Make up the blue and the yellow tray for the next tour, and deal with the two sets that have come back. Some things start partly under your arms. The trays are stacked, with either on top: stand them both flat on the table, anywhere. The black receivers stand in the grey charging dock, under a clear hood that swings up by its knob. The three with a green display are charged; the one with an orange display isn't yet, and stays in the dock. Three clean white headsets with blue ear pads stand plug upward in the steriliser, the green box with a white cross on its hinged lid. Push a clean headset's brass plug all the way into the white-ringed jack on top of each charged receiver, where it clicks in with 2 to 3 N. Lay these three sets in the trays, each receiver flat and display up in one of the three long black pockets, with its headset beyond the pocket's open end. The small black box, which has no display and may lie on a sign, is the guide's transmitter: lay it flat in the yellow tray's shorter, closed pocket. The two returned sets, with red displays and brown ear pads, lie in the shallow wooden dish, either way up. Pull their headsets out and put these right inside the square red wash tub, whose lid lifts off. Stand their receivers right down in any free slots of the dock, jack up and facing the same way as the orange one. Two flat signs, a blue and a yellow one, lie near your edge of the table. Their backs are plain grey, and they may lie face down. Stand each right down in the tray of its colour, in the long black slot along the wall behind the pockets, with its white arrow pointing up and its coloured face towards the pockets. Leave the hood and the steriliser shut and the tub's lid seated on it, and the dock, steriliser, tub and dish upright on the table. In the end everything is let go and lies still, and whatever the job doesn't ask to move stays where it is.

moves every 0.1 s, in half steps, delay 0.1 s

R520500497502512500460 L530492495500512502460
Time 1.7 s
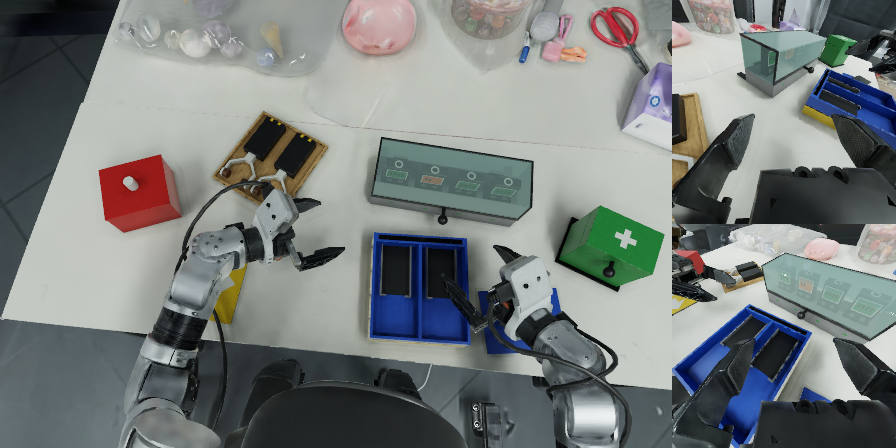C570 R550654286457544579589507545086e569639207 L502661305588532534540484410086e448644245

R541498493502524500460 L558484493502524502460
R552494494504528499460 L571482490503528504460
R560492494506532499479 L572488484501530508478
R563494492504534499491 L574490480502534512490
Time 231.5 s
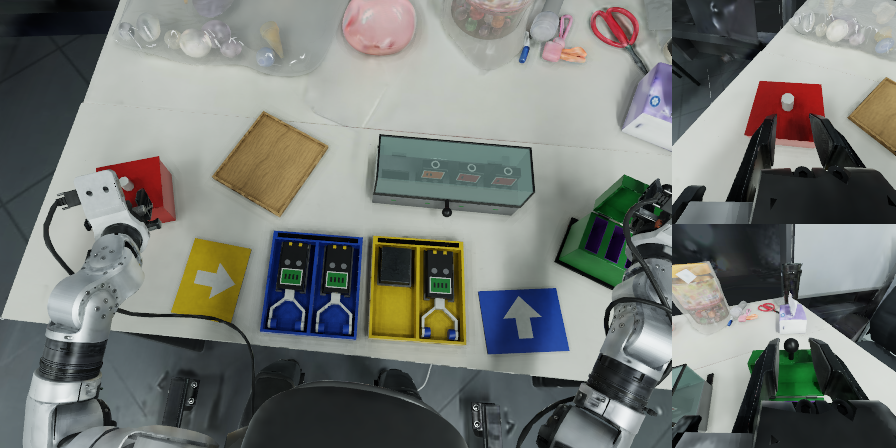C570 R615638308550516585586505449031e572636229 L426654315475554580596505527035e429631234

R494502503 L554486471496528501500
R494502503 L547486476498524502500
R496502503 L549490478500526500500
L554500471498528498500
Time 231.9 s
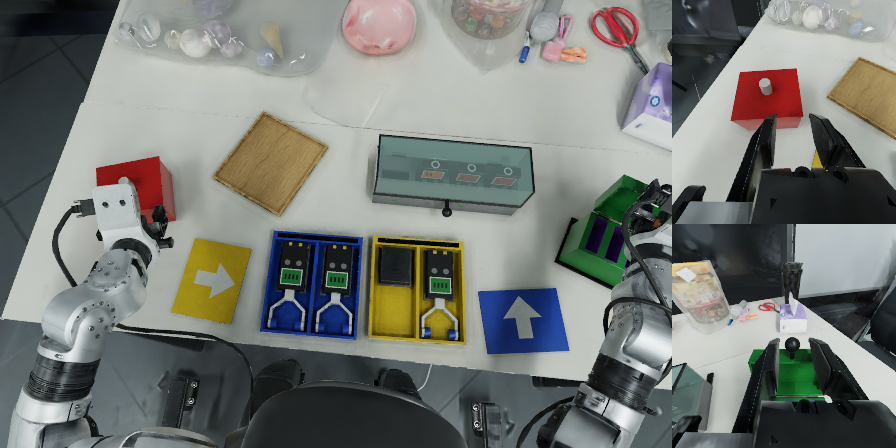C570 R615638309549516585586505449031e572636229 L433654309486558580599506513035e427629230

L550502470498526498500
L552506469498526498500
L551512467497524496500
L551518465495524497500
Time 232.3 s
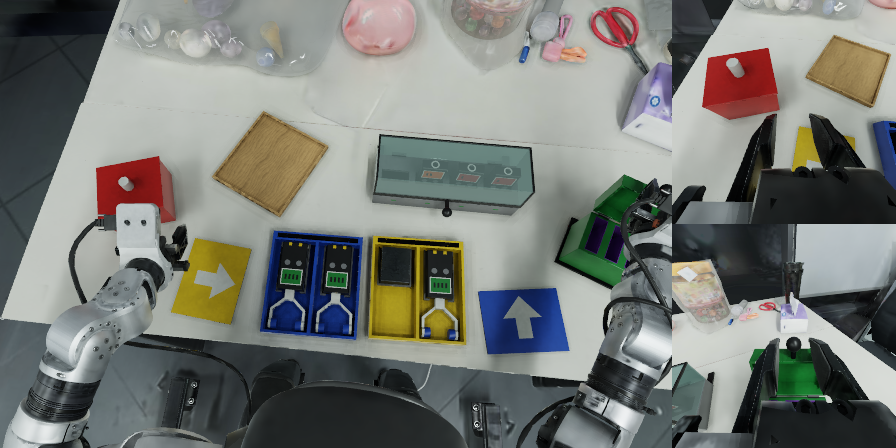C570 R615638309549516586586505450031e572636229 L442658302499563578600505497035e427628226

L533508480500516498500
L526506486502514500500
L522510486502512498500
L522510486502510498500
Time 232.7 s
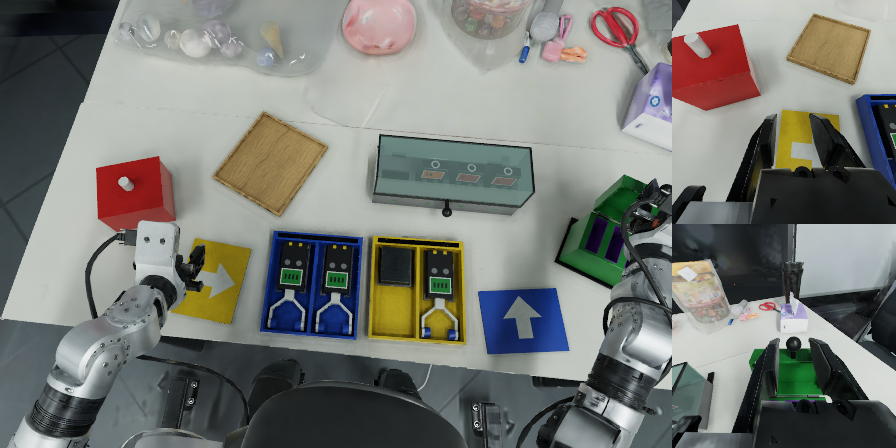C570 R615638309549516586586505450031e572636229 L448662297508566575599502487035e427628222

L519508491502508500500
L517504495502508500500
L515502495502508500500
L513500496504506499500
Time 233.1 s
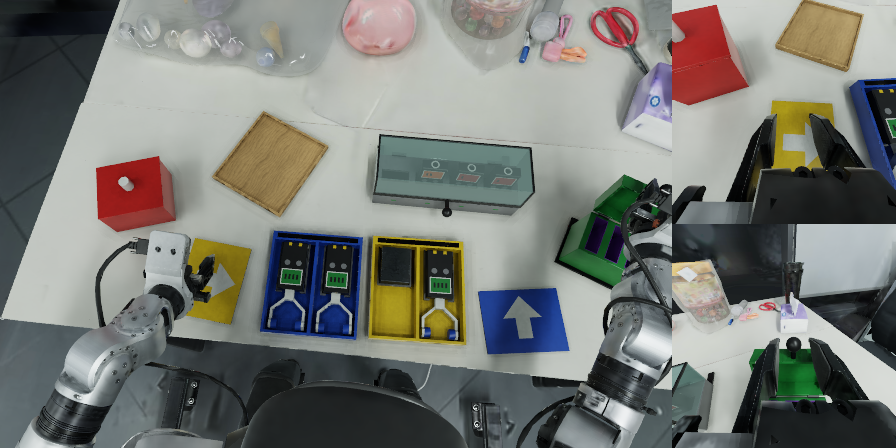C570 R615638309549516586586505450031e572636229 L451666294512568573598501482035e428628221

L512500496504506499500
L512500496504506499500
L510500498
L508496501
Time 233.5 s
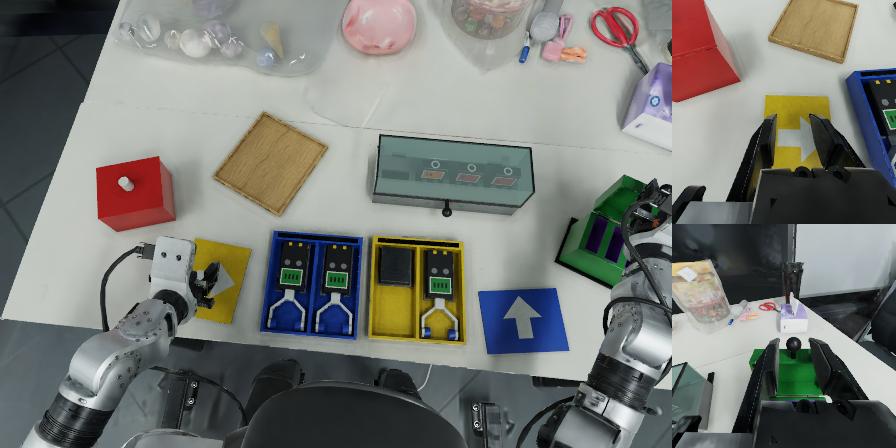C570 R615638309549516586586505450031e572636229 L452667293515568571598501479035e428628220

L505492503
L503490506
L503490506
L503488506
L503488506
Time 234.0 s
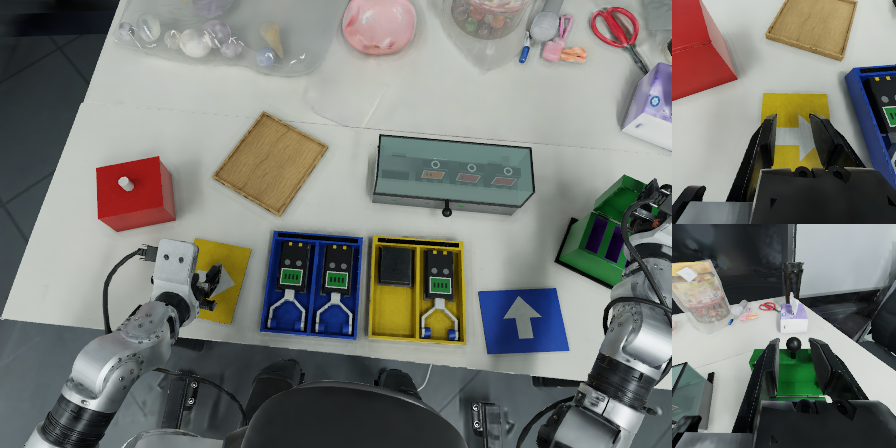C570 R615638309549516586586505450031e572636229 L453668292515568571598501479035e428629219

L503490504
L499494504
L498496502
hold
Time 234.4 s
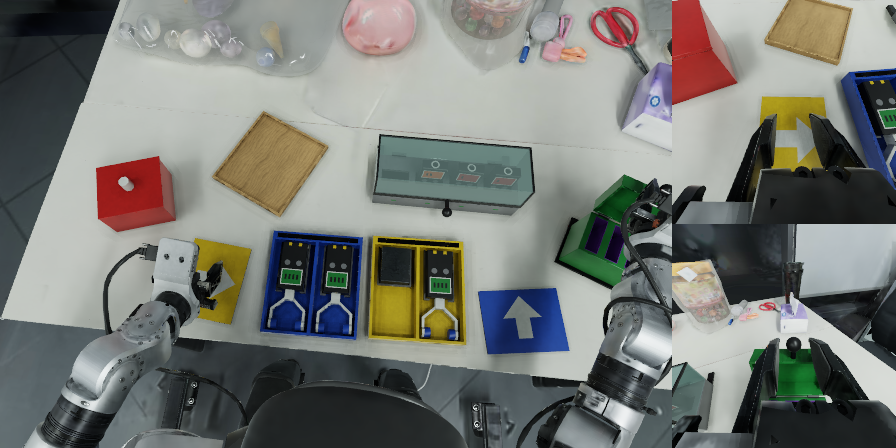C570 R615638309549516586586505450031e572636229 L454667293516567573598501478035e428629219

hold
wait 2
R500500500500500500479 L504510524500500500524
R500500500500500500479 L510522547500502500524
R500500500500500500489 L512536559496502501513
